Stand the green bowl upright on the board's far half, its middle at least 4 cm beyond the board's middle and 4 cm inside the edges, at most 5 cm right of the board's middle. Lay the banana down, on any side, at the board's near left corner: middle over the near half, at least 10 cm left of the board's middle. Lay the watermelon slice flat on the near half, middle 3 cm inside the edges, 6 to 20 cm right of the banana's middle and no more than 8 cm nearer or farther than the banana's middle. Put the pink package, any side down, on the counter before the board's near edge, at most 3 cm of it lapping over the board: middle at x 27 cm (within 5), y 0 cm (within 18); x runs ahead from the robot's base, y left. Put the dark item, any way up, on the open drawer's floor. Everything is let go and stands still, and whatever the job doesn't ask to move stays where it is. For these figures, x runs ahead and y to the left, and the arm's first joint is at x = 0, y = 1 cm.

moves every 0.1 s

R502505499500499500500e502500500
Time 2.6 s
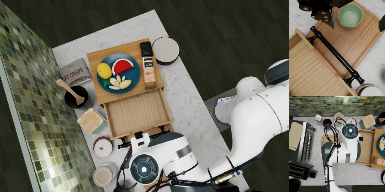C577 R507713231507600495546501589090e610621281

R508518495500495501500e506498501
R518538490499491502500e512497503
R531559487499485504500e520495505
R545574487498481505500e527493508
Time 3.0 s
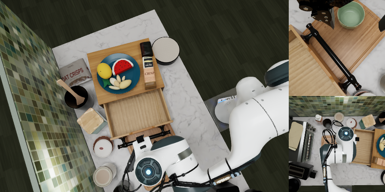C577 R510725227506600494539503592090e611621281

R559580492498479506500e534491512
R568577499498478507500e539490516
R570567505498479507500e540491518
R564552510498481507500e538492519
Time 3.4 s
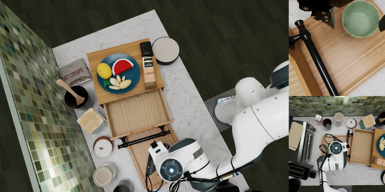C577 R526749224504600494519505598090e616620282

R548533512499486506500e532493518
R529514511499491505500e525495515
R514500509499495504500
R504494506499497503500
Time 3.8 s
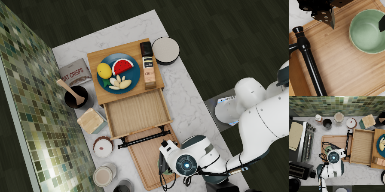C577 R536757225502600494511506599090e621619284

R501493505499498503500
R500495504499498503500
R501496505
R501497505
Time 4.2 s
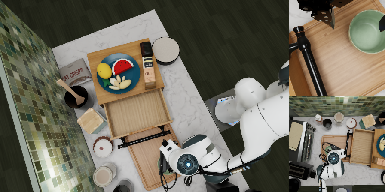C577 R536756225501600493510507599090e622619285

R501497505
R501497505
R501496505
R501496505
R501496504
R501496504
R501497504
R501497504
R501497504
R501497504
R500496504
R501497504
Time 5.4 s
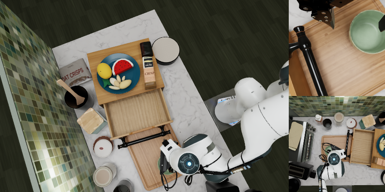C577 R536756226500600493509507599090e623618285

R501497503
R501498502
R500498501
R500499501
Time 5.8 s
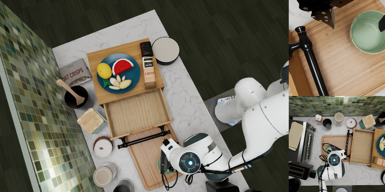C577 R536755226500600493509507599090e623618286

hold
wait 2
R500514501500500500460
R499528502500500500460
R499530502501500500460
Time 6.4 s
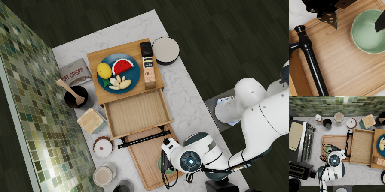C577 R536758227499600492509508599073e623618286

R499532501501500499463
R497530499501500499472
R496525498500500499481
R496522498500500499490
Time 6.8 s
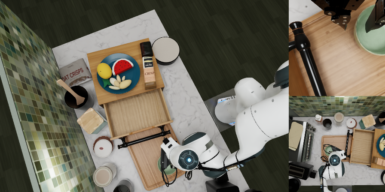C577 R536765228499600493508507599041e619619283

R497517498
R497513498
R498509497500501499460
R498507497500501499460
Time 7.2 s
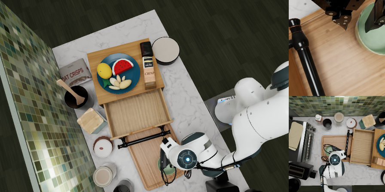C577 R536768228499600493508507599034e617620282

R498506497500501499461
R498505497500501499471
R498505497500501499481
R498505497500501499490
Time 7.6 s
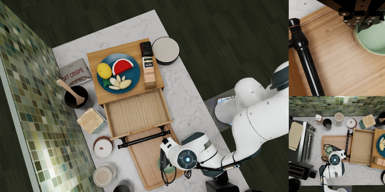C577 R536768228499600493508507599008e617620282

R498505498500501499493
R498505498500501499493
R498505498500501499493
R498505498
R498505498
R498505498
R498505498
R498499498
R498493498
R498484498
R498475497
R499476498
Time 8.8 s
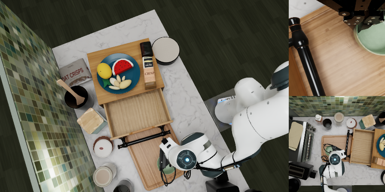C577 R535767227499600493508507599008e617620282

R501478498
R503482500
R504486501
R505487501
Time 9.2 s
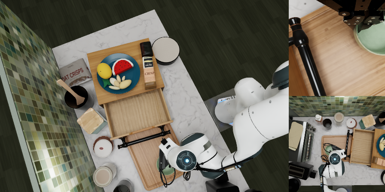C577 R535765227499600493508507599008e618620282

R505487501
R504487501
R504487501
R504487501
R504487500
R504487500
R504488500
R503490500
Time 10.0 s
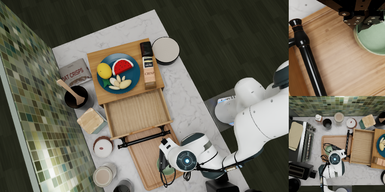C577 R535764227499600493508507599008e618619283

R503492500
R503492500
R503492500
R503492500
R503492500
R503492500
R503493499
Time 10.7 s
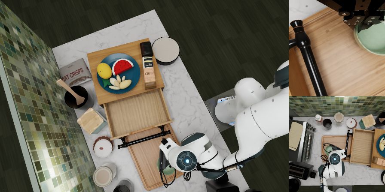C577 R535763227500600493508507599008e619619283

R502495499
R502497499
hold
R502501499
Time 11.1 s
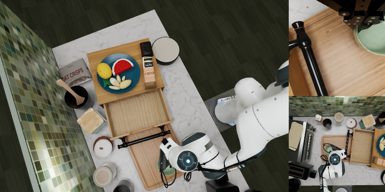C577 R535761227500600493508507599008e620619284

R501501499
R501501499
R492501495500498500493
R483502490500495500493
R470503485500491500493
R460506480500488499493
R456510479501488499493
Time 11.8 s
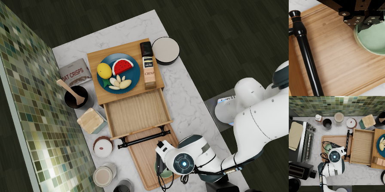C577 R529759224499600492501508600008e616620282

R452514478501487498493
R450516477501486498493
R452517478500487498493
R456518480500489498493
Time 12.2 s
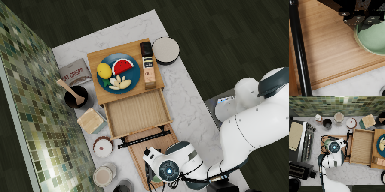C577 R517760218500600493490507599008e607624276

R460519483500491498493
R472523488500494499493
R481525492500496499493
R490524495
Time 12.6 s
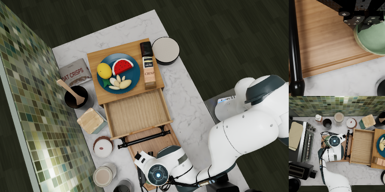C577 R510764215501600494485507599008e600627271

R493521497
R493516497499499500533
R492512496499499500533
R492510496498499501532
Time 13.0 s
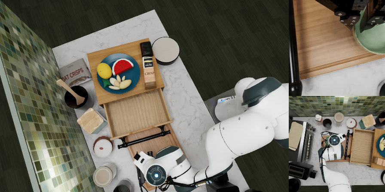C577 R510766215502600494484506599022e598628270

R493510496499499501523
R494511497499499500515
R495511498499499500506
R495511498
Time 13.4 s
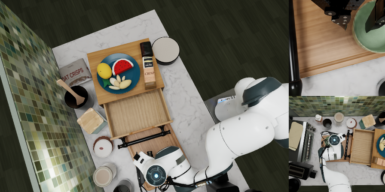C577 R510766215502600494484506599041e598628270

R495512498
R495512498
R495512498
R495512498
R495512498
R495511498
R496498498
R497484498
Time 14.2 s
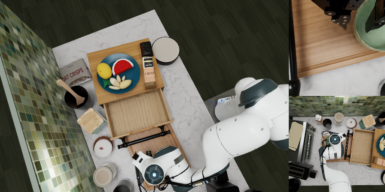C577 R508768215502600494484507598041e596629270

R497461503500495501500
R499443509501491501500
R500433524503485501526
R499430538505482501526
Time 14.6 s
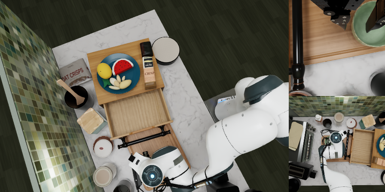C577 R505756216501600493475507596047e599627272

R497434551506480501525
R495440558508479501515
R498459546507485501507
R503476531505491500500
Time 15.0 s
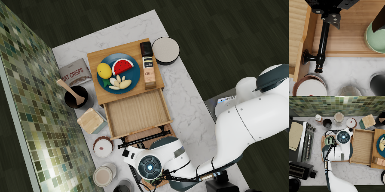C577 R501741228500600496458503591067e605623278

R507489517504495500500
R509496511504497500500
R509497510504498500500
R509497510504499500500
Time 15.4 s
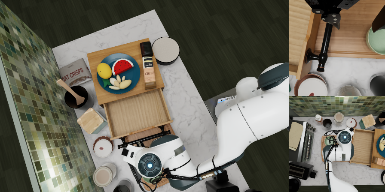C577 R501740229500600497456503590068e606623279

R509497509504499500500
R509497509504499500500
R509497509504500499500
R509497509503500499500
R509497508503500500500
R508497508503500500500
R508497508503500500500
R508497508503500500500
R508497508503500500500
R508497508503500500500
R508497507503500500500
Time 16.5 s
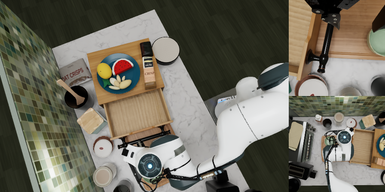C577 R501740230501600498455502589068e606623279

R507496506
R506496504
R505497503
R505498503
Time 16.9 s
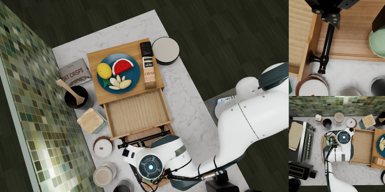C577 R502739230501600499454501589068e607623279

R504499503
R504499503
R503499502
R502499502
R502498502
R502498502
R498498508e501499502
R485496524e496501504
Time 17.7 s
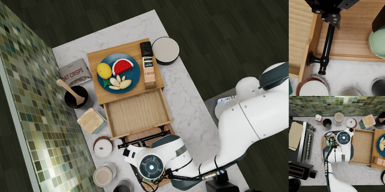C577 R502739231500600500455500589068e607623280

R469493550500500500500e489503508
R451489581500498500500e481505513
R438486609e474508518
R433485630500497499500e467511523
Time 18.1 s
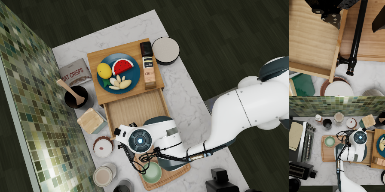C577 R491736256500600501455499589068e604623284

R450491594500497499500e470511516
R454493599499496498500e467513519
R461494603499495498500e467514523
R465493618498495499500e468516530
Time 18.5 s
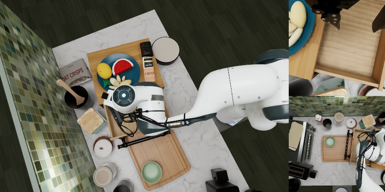C577 R479732291500600502453498588068e599625290

R471492623497496499500e471516533
R480494607497497500500e475515531
R485497570497497500500e480513523
R486500529496497500500e484510514
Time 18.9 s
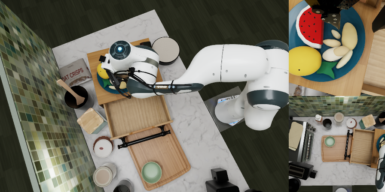C577 R476730326500600503452498588068e594627298

R487501501496497500500
R487501489496497500500
R488501489497498500500
R490501493497499500500
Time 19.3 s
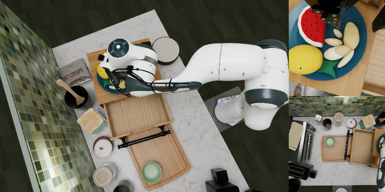C577 R475730325501600502450498587068e593628299

R491502497497499500500
R491502498497499500500
R491502498497499500500
R491502498497499500500
R491502498497499500500
R491502498497499501500
R492502498
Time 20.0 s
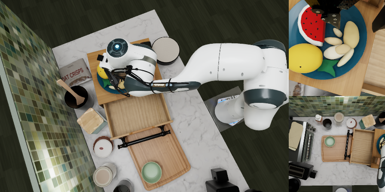C577 R474730325501600502450499587068e592628299

R493502498
R493501498
R493501498
R493501498
R493501498
R494501498
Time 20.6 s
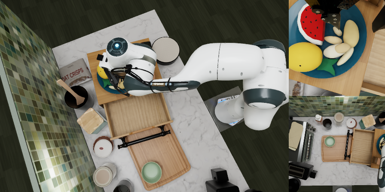C577 R474730324501600501450500586068e592629300

R495501499
R497501499
R498501499
hold
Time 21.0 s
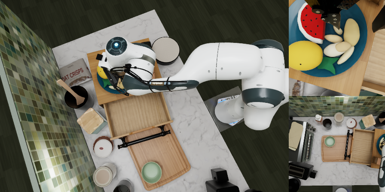C577 R473730324500600500450500586068e591629300

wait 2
R497515500
R496530501500501500500
R495534501
R496535501
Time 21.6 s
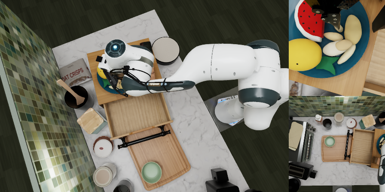C577 R472736324501600499450501586068e589631300

R499531501
R501523500
R502517500
R503511499
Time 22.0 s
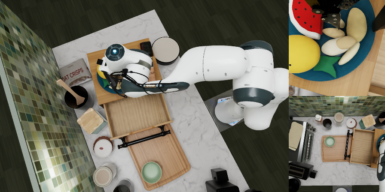C577 R471743325502600499450501586068e586633301

R503508499
R503505499501501501460
R503503499501501501460
R503502499501501501460
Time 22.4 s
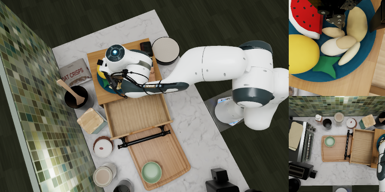C577 R471744325502600499450502586051e586633301

R503502499501501502460
R503502499501501502460
R503502499501501501461
R504502499500501501461
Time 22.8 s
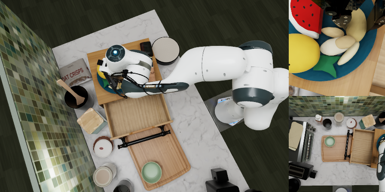C577 R471745325501600499450501586039e586633301

R505501499500501501461
R505501499
R505501499
R505501499
R505501499
R505496496
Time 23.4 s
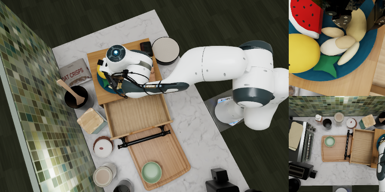C577 R471745325500600499450501586039e586632301

R506491492
R507471486
R506452480
R507455483
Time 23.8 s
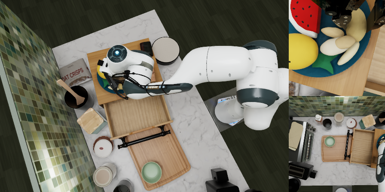C577 R471739322499600499450500586039e589631300

R507465488
R505480494
R504492498
R503498499501501497490
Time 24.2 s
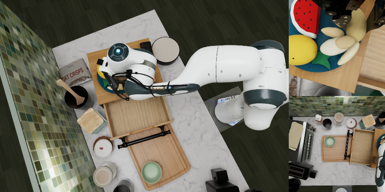C577 R472733320498600499450500586039e592629299

R503499499501501497490
R502498499
R502498500
R502498500
R502498500
R502498500
R502498500
R500498500
R498497502
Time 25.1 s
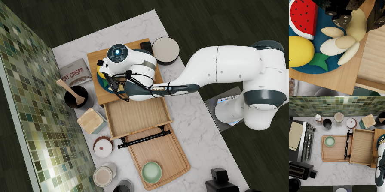C577 R473733318500600499450501587039e592629299

R497497504
R497498505
R497499506
R497499505
R497499505
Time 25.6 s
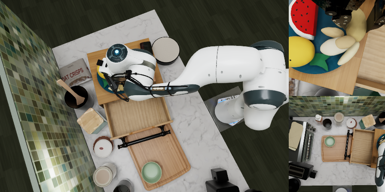C577 R473732319500600499450501587039e592629299

R497500503
R498500502
R498500502
R499500502
